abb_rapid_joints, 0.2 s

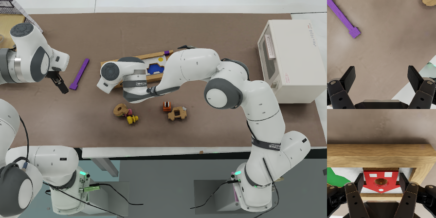R joints 32 48 33 -82 -65 131 -96, 482 214 28, 48 8 -87, -18 98 -1, 67. L joints -6 -43 -2 -151 -2 110 54, 330 411 207, 0 0 -100, -82 -58 0, 85. Camera -241 -13 1200, 42 0 -91, -1 -100 0
T_ROB_R: MoveAbsJ [31.6,47.8,32.7,-82.2,-64.7,131.4,-96.1], vmax, fine, tool0;
T_ROB_R: g_MoveTo 66.6;
T_ROB_L: MoveAbsJ [-6.3,-42.6,-1.5,-151.5,-2.2,110.1,53.8], vmax, fine, tool0;
T_ROB_L: g_MoveTo 85.4;

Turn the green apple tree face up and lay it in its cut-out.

T_ROB_R: MoveAbsJ [31.6,47.5,32.5,-82.4,-65.1,131.7,-95.8], vmax, fine, tool0;
T_ROB_R: g_MoveTo 66.0;
T_ROB_L: g_MoveTo 87.3;
